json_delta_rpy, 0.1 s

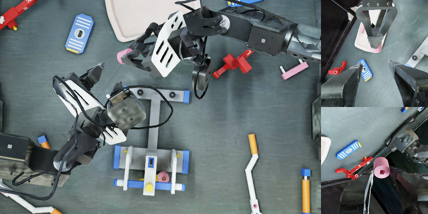R 132 56 170, -15 75 -65, -73 36 58, 25. L 84 93 196, 72 -28 -64, -66 -56 -50, 42. Camera 3 6 871, 3 -2 -100, 0 -100 2

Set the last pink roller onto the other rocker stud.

{"right": {"grip": 0.22}, "left": {"position": {"x": 0.6, "y": 0.3, "z": -0.1}}}
